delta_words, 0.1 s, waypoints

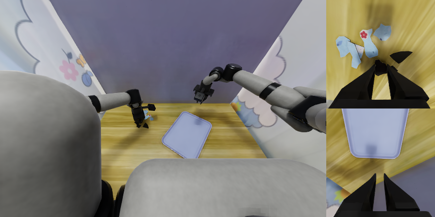R 223 432 471, -5 100 -6, -84 -1 54, 19. L -155 543 414, 1 100 0, 35 0 -94, 29. Base. Camera 560, 0 72 69, 100 1 0

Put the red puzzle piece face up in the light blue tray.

R left 14 down 4 near 7 tipnear 7 cw 10 tipleft 5 close 1 L right 6 up 19 away 4 tipnear 1 close 5 B500500500
